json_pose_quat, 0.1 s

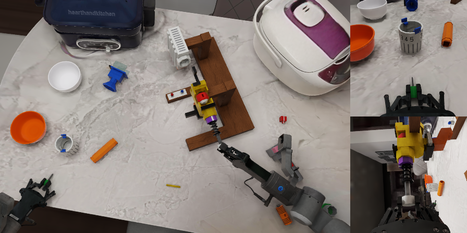R 351 -80 183, 45 89 3, -1 4 -100, 22. L 182 452 20, 87 -25 -43, -28 -96 0, 10. Camera 178 29 949, 30 5 -95, 16 -99 0
{"right": {"position": [0.351, -0.080, 0.183], "rotation": [0.700, -0.677, 0.169, -0.155], "gripper": 0.022}, "left": {"position": [0.182, 0.452, 0.020], "rotation": [0.075, 0.836, -0.118, 0.530], "gripper": 0.010}}

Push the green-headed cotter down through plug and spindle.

{"right": {"rotation": [0.699, -0.677, 0.168, -0.156], "gripper": 0.000}, "left": {"position": [0.198, 0.433, 0.050], "rotation": [0.107, 0.818, -0.164, 0.541], "gripper": 0.000}}
